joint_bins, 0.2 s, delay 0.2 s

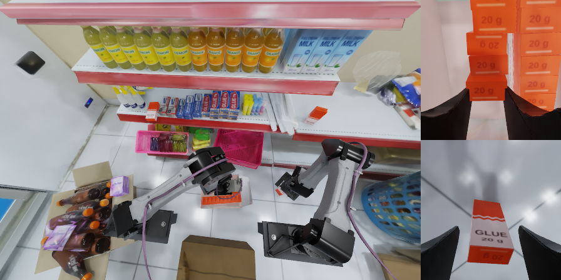R joints -26 177 55 49 9 15, 211 -392 71, 19 -27 -94, -68 -73 7, 71. L joints -54 168 61 43 14 27, 179 -19 108, 5 -48 -87, -100 -10 0, 36. Camera 58 4 976, 45 8 -89, 10 -99 -4

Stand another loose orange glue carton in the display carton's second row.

128 128 128 129 128 127 191 128 128 128 128 128 128 85
